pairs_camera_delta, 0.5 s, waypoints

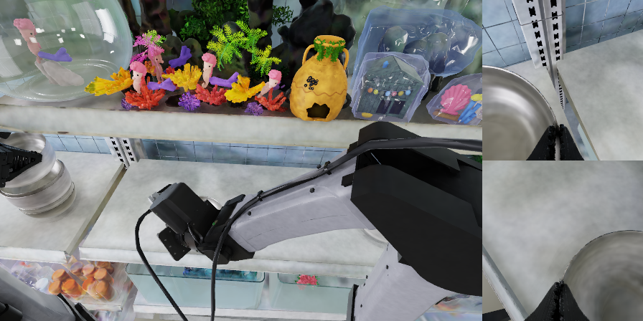R -149 153 553, -52 16 84, 68 -52 52, 2. L -437 -5 515, 33 -12 94, 91 31 -28, 6. Camera 555, 2 -73 -68

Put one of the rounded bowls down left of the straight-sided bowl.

R: position x=-25 y=-9 z=+7 rotation rx=+2.7 ry=+0.2 rz=+6.7 grip=-2 | L: position x=+0 y=+0 z=+0 rotation rx=-0.1 ry=+0.0 rz=-0.2 grip=-6
